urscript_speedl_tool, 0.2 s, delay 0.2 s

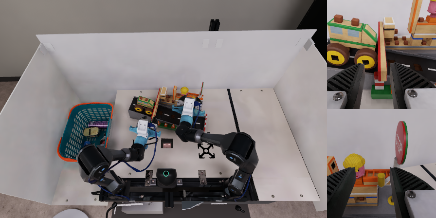R 131 800 600, 23 20 95, 97 -1 -23, 49. L -94 882 525, 21 26 94, 98 1 -22, 34. Camera 1006, -2 83 56, 100 2 0

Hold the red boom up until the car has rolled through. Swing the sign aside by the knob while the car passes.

speedl(in_tool([-0.026, 0.009, 0.002, 0.00, 0.00, 0.00]), a=5) # right
rq_move(121) # right
speedl(in_tool([0.000, 0.000, 0.000, 0.00, 0.00, 0.00]), a=5) # left
rq_move(162) # left
